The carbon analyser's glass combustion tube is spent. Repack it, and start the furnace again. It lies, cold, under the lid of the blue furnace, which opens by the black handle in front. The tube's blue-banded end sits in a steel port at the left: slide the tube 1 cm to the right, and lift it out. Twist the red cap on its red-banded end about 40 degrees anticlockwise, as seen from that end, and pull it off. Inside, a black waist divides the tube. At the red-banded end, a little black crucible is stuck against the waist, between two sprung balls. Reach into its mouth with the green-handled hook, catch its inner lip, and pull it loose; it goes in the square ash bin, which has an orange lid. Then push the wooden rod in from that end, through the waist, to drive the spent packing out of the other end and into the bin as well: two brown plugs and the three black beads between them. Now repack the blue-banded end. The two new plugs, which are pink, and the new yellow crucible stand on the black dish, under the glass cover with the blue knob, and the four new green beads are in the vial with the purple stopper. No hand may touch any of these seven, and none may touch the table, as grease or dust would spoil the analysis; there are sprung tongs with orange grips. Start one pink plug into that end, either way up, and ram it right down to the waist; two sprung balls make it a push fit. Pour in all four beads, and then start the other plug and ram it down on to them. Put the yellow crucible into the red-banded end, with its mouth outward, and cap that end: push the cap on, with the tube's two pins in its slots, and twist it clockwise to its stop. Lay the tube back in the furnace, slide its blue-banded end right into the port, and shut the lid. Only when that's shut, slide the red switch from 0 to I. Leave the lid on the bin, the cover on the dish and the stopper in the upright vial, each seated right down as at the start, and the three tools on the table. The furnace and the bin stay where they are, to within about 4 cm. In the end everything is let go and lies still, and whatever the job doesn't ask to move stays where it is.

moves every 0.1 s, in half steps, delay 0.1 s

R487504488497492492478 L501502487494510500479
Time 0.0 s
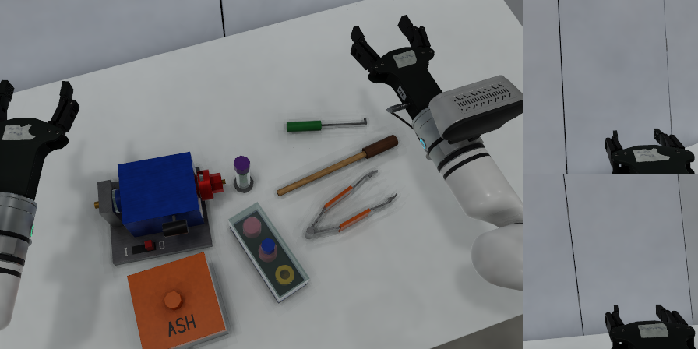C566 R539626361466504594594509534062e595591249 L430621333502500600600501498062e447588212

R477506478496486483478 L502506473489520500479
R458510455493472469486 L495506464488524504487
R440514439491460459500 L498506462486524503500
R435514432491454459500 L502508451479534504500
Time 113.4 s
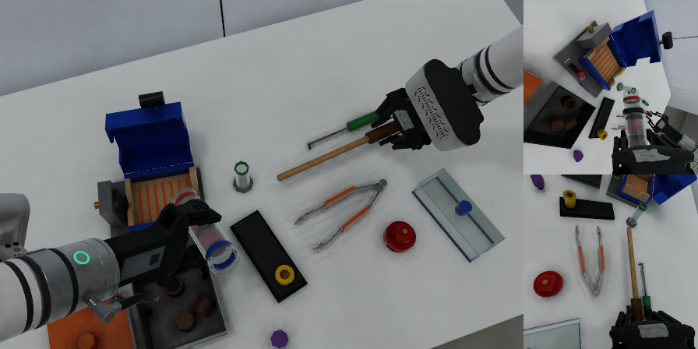C566 R544661337461591513459471586019e598558287 L484630290557569544536431562034e414559206

R499520497 L493498497524516503490
R502512501 L496496498526518506490
R502510496498500499514 L498498499514510503490
R503504497498500499513
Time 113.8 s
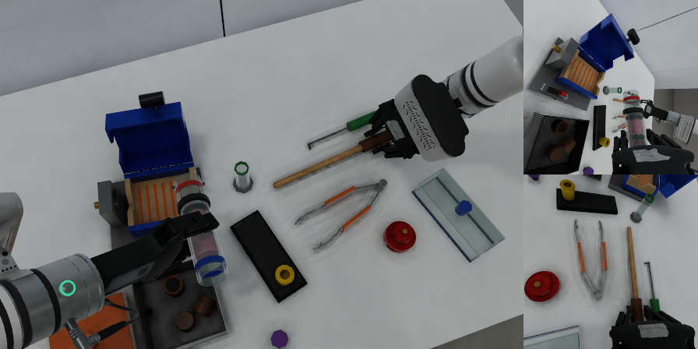C566 R543666337461591512459471587020e594562286 L483630289561562548549422539034e416564199

R503502497499498497509
R504502495
R504502495
R506502496
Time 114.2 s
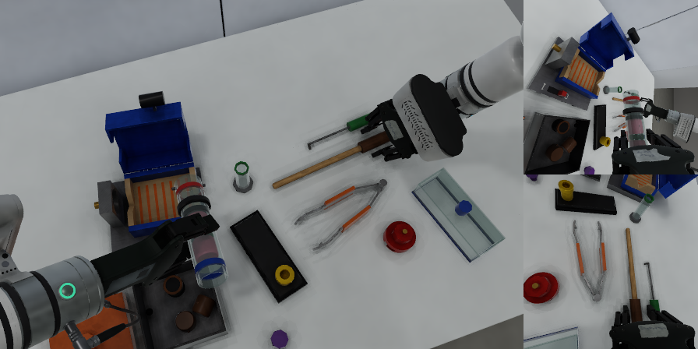C566 R542666337461591512459471587030e593562286 L483630289562562548549422539034e416565198

R505502498
hold
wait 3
R510484497 L498500499514508503490
R517470496 L497500497527518509490
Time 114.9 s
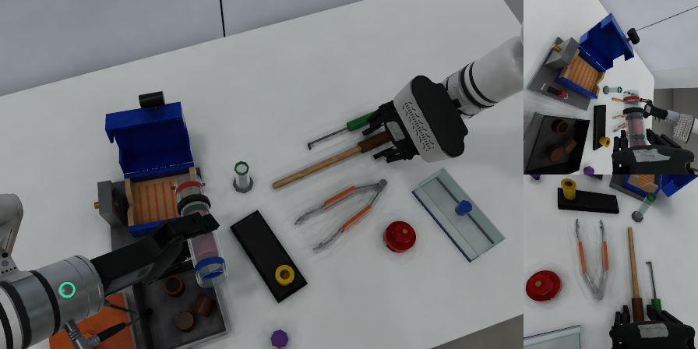C566 R543666337462592512459472587030e594561286 L483629289562561549550421536034e417566198

R515454480499498493530 L493506491550530516490
R505444461497496486530 L494506489565540520490
R496462472501492492519 L494508489543524511490
R471492454497490481500 L493508491552524517490
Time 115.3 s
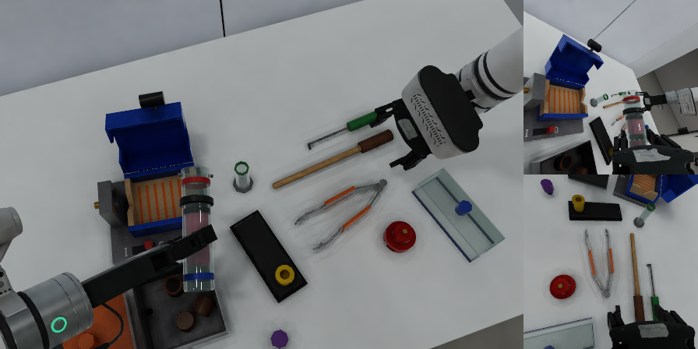C566 R545657332467594510457476587058e600553288 L482630288567551554564423494034e423574191

R454512423492492467500 L494504489573534527490
R451504439496486479500 L497506490548520515490
R462508444496488479500 L497506490552518517490
R462512433492492467500 L496502490582528531490
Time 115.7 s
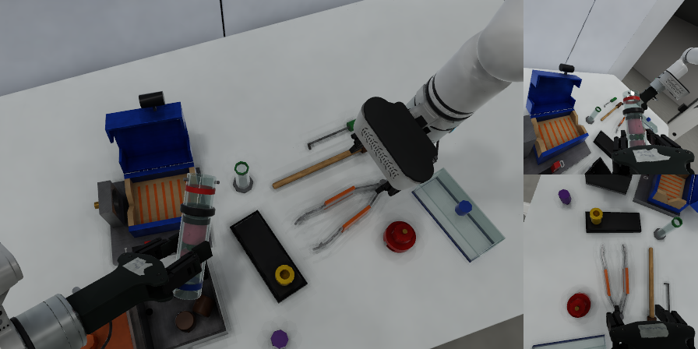C566 R539658321483598506450487586060e590549292 L480630286571538560569447451034e432581188

R445508433491488475500 L494506487588524533490
R466506456496492483500 L496504490588520533490
R490504481497498490500 L499502493563512521490
R495502491e493514495 L500502496539506511490
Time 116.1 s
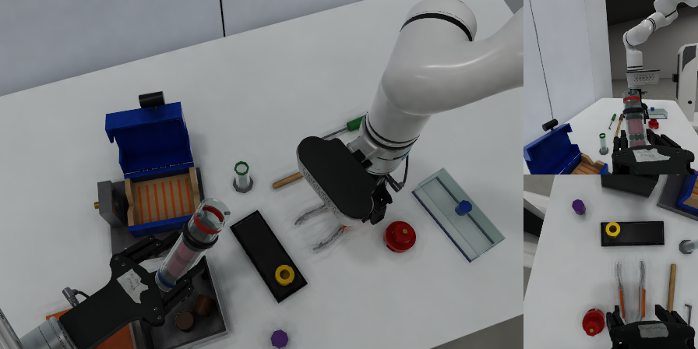C566 R531660311499600501445499583060e575549293 L479631284574518565564507424034e439587193

R502500501e506512496 L501500498519504506490
R497500497
hold
hold
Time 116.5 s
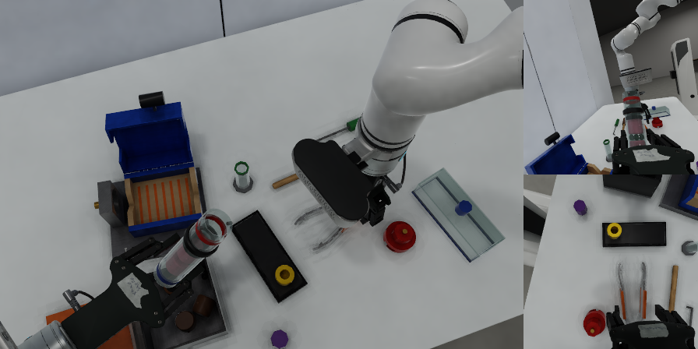C566 R531660310500600500445500583060e574551292 L479631284575512565562519424034e440587198

hold
R497514497
R498530495
R502538496
R503538499
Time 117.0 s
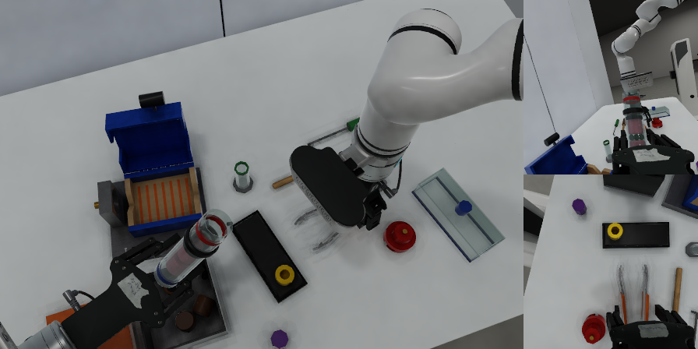C566 R531663310500600500444500583060e573553292 L479631284575512565562519424034e440587198

R502528501
R503518499
R504508502502500501479
R502502501502500501479
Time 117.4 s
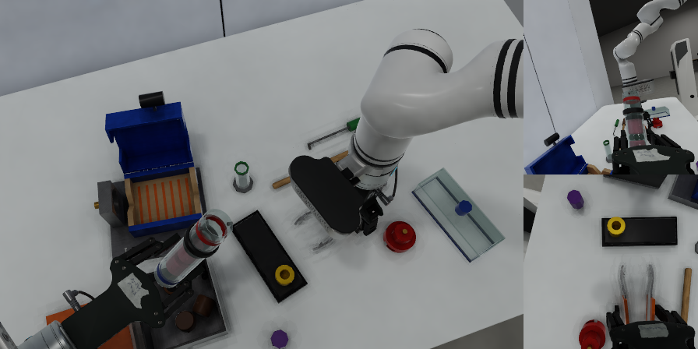C566 R531668309500600500445500583056e571556290 L479631284575512565562519424034e440587198

R502500501500500500486
hold
hold
hold
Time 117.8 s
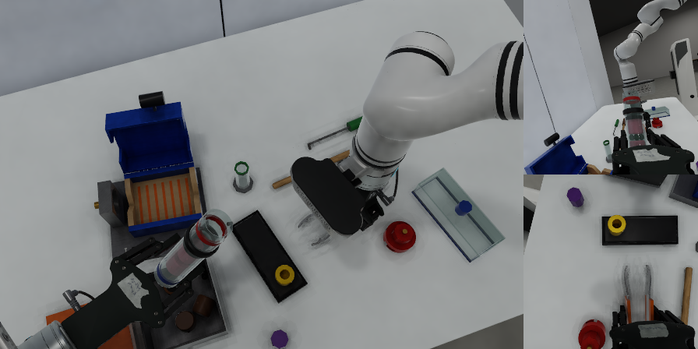C566 R531668310499600501444499583040e572556290 L479631284575512565562519424034e440587198

hold
R500472500
R498446499
R476448464
R455464419503500499500e492488503
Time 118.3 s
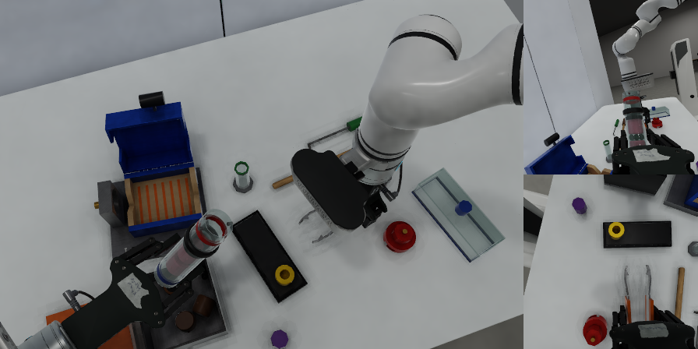C566 R530662308500600500446499584040e573553292 L479631284575512565562519424034e440587198

R455484413e482504497
R461496430
R480502468
R496502490
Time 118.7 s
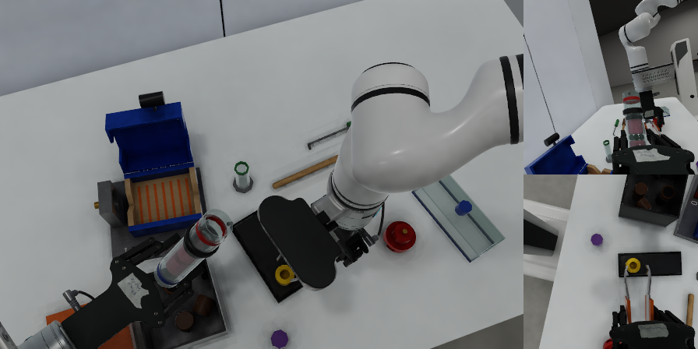C566 R522659294500600501446499584040e570552292 L479631284575512565562519424034e440587198

R503500503
R503500503
R503500503
R503500503
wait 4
R499510502500502500500
R497518503
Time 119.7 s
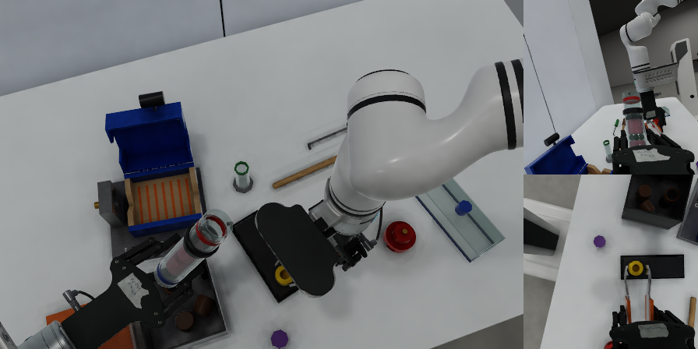C566 R522659293500600501445499584040e569552291 L479631284575512565562519424034e440587198

R498522499
R499522497
R499514497499500502484
R496504498499500502484
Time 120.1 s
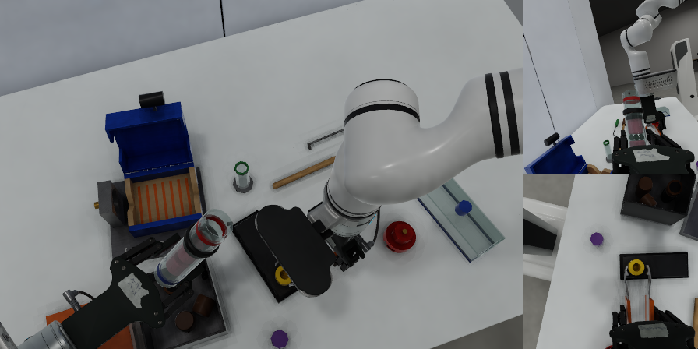C566 R522663294500600501446499584039e569554290 L479631284575512565562519424034e440587198

R498500499500500500488
R498500499500500500488
R498500499500500500488
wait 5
R500480500499502502490
R500460500498502504490
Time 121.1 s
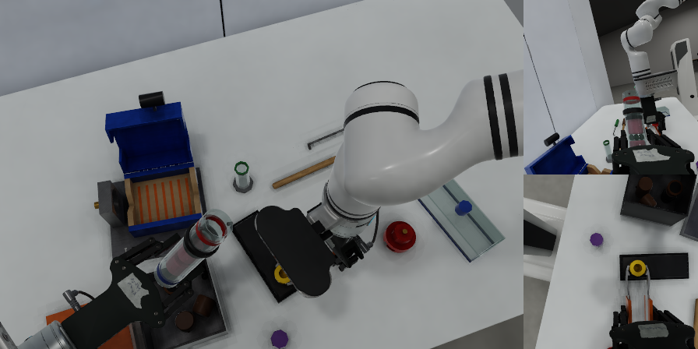C566 R522663294500600501446499584037e570554291 L479631284575512565562519424034e440587198

R503420508492508520490
R508392512485516533490
R511376520482522538490
R502370516479524541490
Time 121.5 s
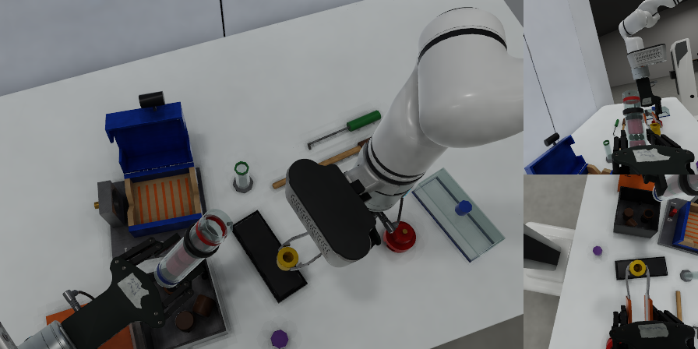C566 R523646294484598494453498588037e585546293 L479631284575512565562519424034e440587198

R470384510476524544490
R438402503475526546490
R436434498479520535490
R450460497485512522490
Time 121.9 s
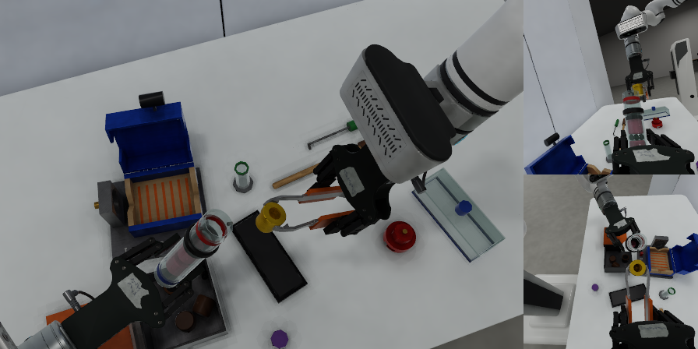C566 R515624294453587482467502595037e602542291 L479631284575512565562519424034e440587198

R472482495491506511490
R492494499
hold
hold
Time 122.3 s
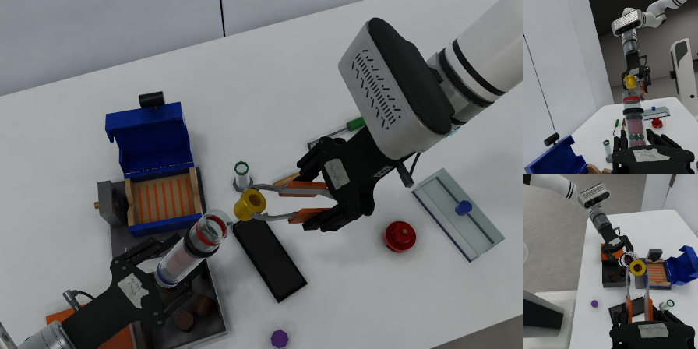C566 R510621294446582480471505596037e603545290 L479631284575512565562519424034e440587198

hold
R488500497
R479502494
R473504491497498501490
R473506491
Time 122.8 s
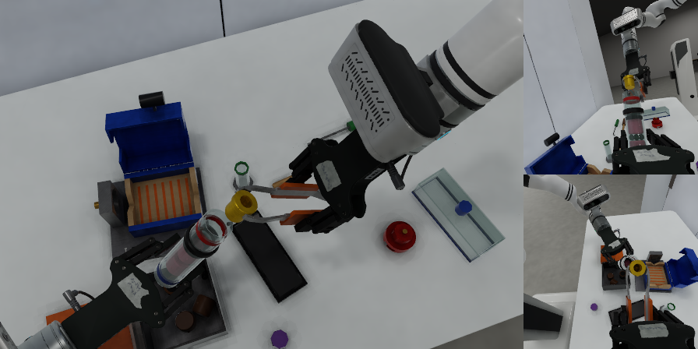C566 R507621293446581479471505596037e601545291 L479631284575512565562519424034e440587198

R483508493
R491510494
R494514498
R493516497
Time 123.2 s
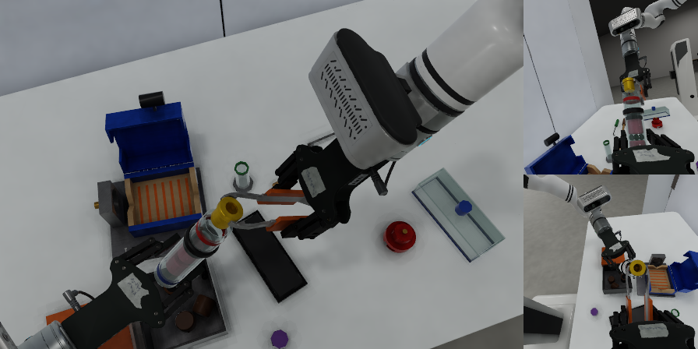C566 R504622292446581478470506595037e598546291 L479631284575512565562519424034e440587198

R491516496
R489518495
R491516496
R493514497
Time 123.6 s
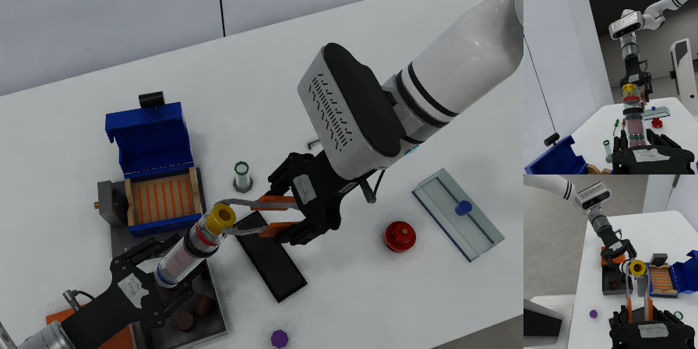C566 R502625291446581478470506595037e596548291 L479631284575512565562519424034e440587198

R496508498500500500514
R498504499500500500506
hold
hold
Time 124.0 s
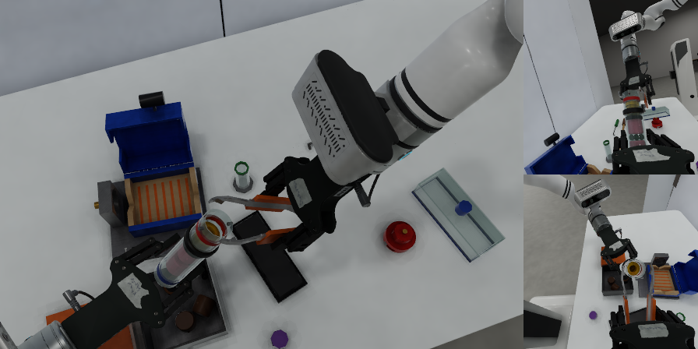C566 R501626291446581478470506595046e596549291 L479631284575512565562519424034e440587198

hold
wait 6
R512490503
R521480506
R548508515501500498494
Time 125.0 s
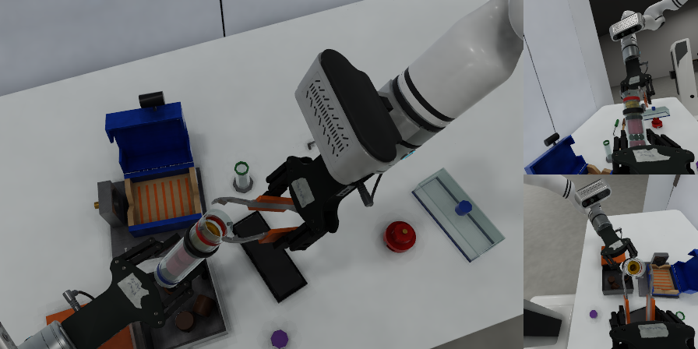C566 R503626291446581478470506595045e597549291 L479631284575512565562519424034e440587198

R567542521501500498494
R576568531509494482500
R569576539518488471500
R553572539524480462500
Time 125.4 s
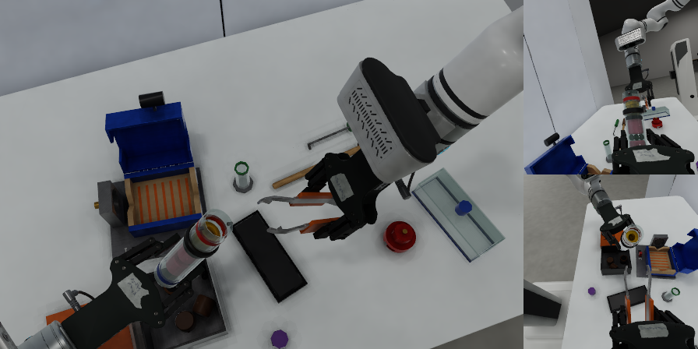C566 R515635297453586481467503594041e600550290 L479631284575512565562519424034e440587198

R550570537525480459500
R543564539525478459500 L504500506496504509490
R546568536522476457500 L508502512493510517490
R539574531518478462500 L510498517496512520490
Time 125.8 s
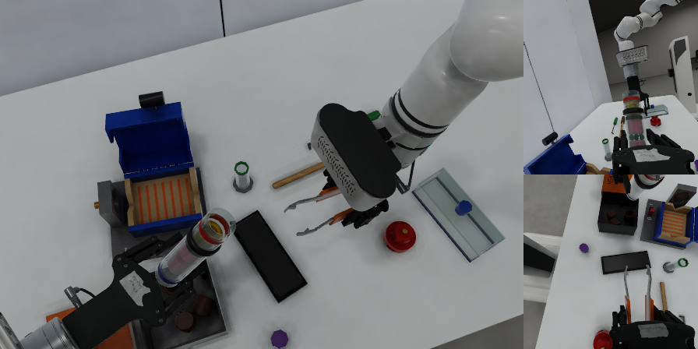C566 R526650305482598493454498589040e587549293 L479632284576516563560519422034e439587198

R533578526513482468500 L510500517496512520490
R519570512507492483500 L506498511497508512490
R507562503 L500498504
R503540499
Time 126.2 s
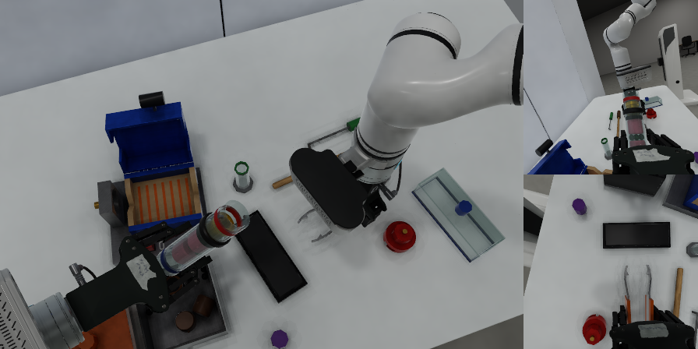C566 R531664309500600501444499583040e573554291 L481631287578526557553523418034e436585198

R503522499
R499508502500500500520
R502504501498500499520
R500500500498500499512
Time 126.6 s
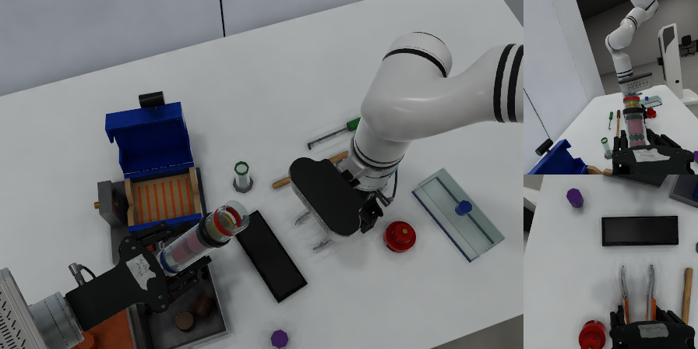C566 R531669310500600500445500583053e571558289 L481632287578526557552523418034e436585198

hold
hold
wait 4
R500480500
R498458499
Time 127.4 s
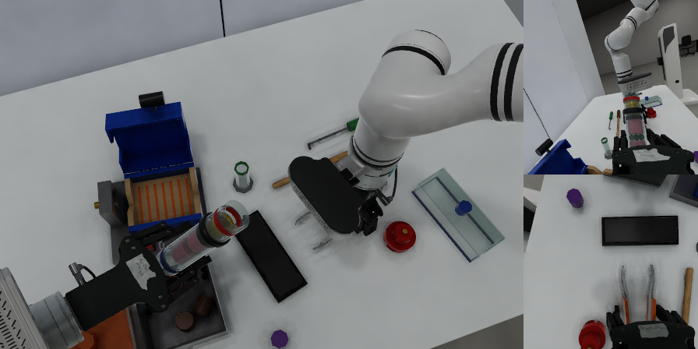C566 R531668309500600500445500583059e572557290 L481632287578526557552523418034e436585198

R516436493502508501485
R535426484502514501485
R572460467500524500490
R595496452500536500500
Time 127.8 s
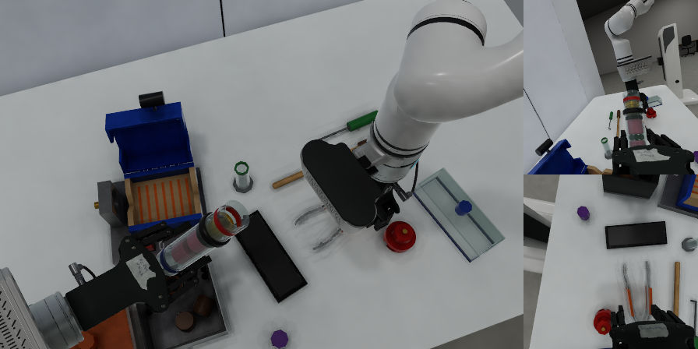C566 R535656307500600500453500588046e580549293 L481632287578526557552523418034e436585198

R588512454499528497500
R557508467500516500500
R525504486501508503500
R510502496
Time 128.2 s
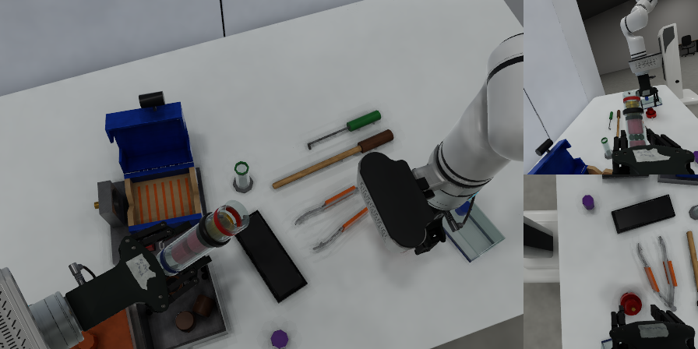C566 R549657299500600500470500595045e594547292 L481632287578526557552523418034e436585198

hold
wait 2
R501520503
R501540503
R503538497
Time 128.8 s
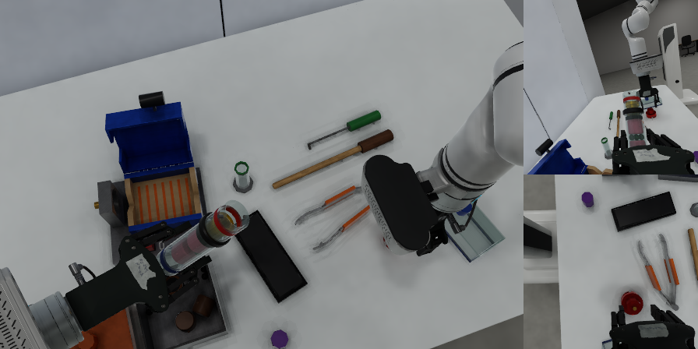C566 R550660299499600501470499595045e595548292 L481632287578526557552523418034e436585198

R502526496
R501514498501500498470
R501506498499500497470e500514496
R501502498498500499481e504510495
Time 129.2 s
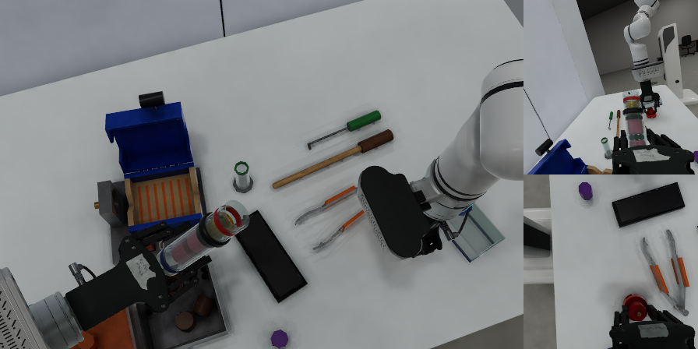C566 R550664299500600501470499595030e594552291 L481632287578526557552523418034e436585198

R500500500500502500489
R502500501500500500489
R503500499500500500489
R500476500
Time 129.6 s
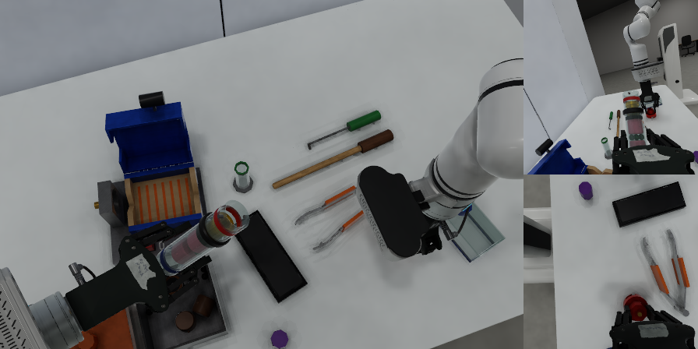C566 R550664299500600500470500595026e594552290 L481632287578526557552523418034e436585198

R497450501
R471416497497500514490
R448396490492502525490
R425396487490504535490
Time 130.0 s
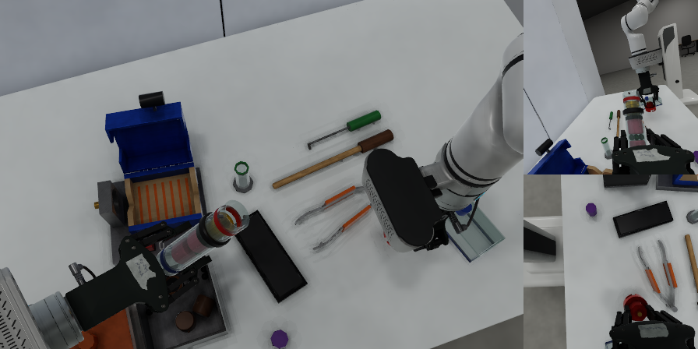C566 R546652297494600498471501596026e598546291 L481632287578526557552523418034e436585198

R412402484487504542490
R406404481486506544490
R407406484486506544490
R404406481485504543490
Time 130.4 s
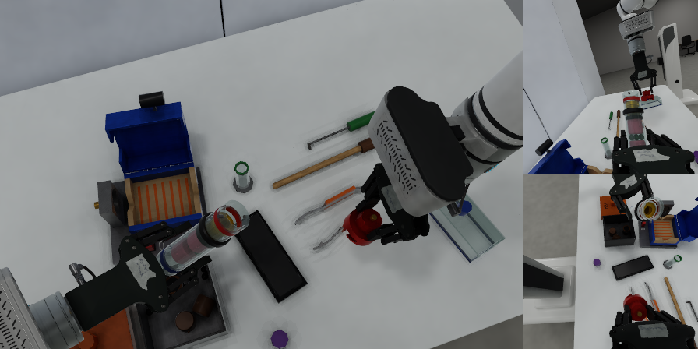C566 R528632293466593488473502596026e606541290 L481632287578526557552523418034e436585198

R405406483485506543490
R399414494486506540490
R395424498486504535490
R415456509492502520490
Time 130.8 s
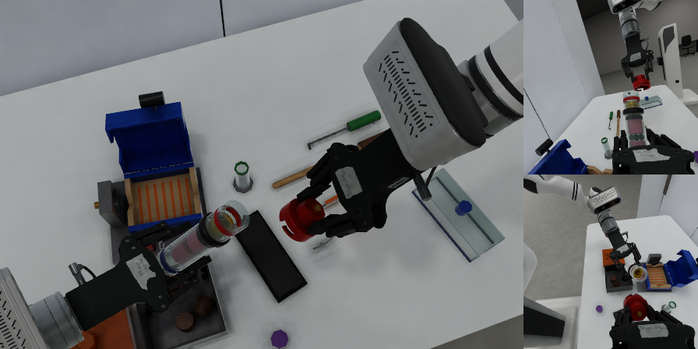C566 R508614290440578480475505597026e608543288 L481632287578526557552523418034e436585198

R436486519498502506490
R469500513
R490502503
hold
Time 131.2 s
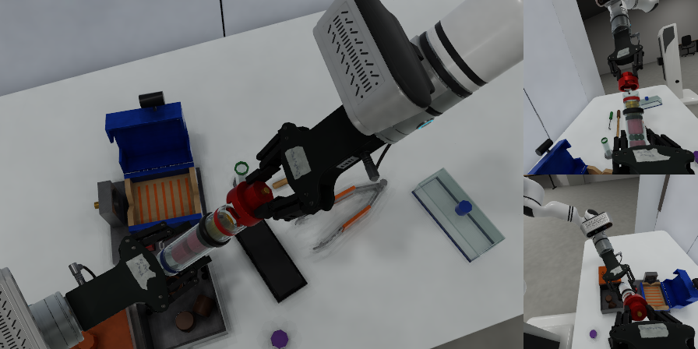C566 R498610292435574479476506597026e601545291 L481632287578526557552523418034e436585198

hold
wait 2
R497504497501500503490
R493508495
R491512494501498503490
